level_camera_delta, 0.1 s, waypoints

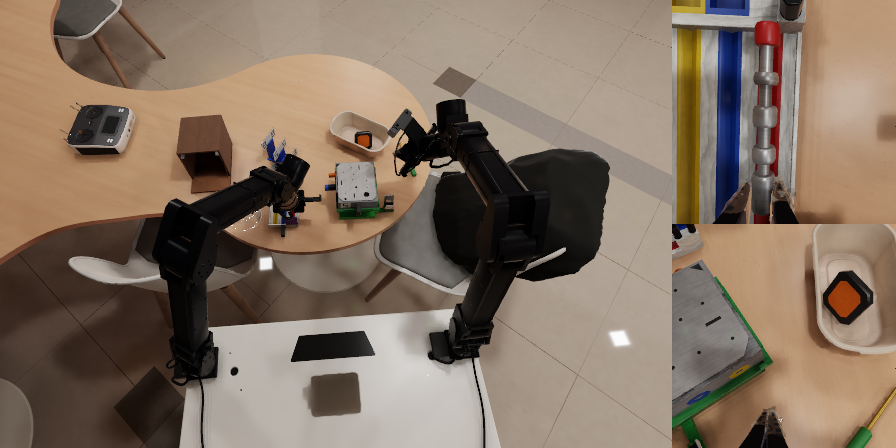R 151 770 610, -58 71 40, 56 0 83, 0. L -135 887 527, -1 93 37, 100 1 2, 11. Camera 927, -1 88 47, 100 1 0

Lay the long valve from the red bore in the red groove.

R499500500500500500500 L501509500500500500489
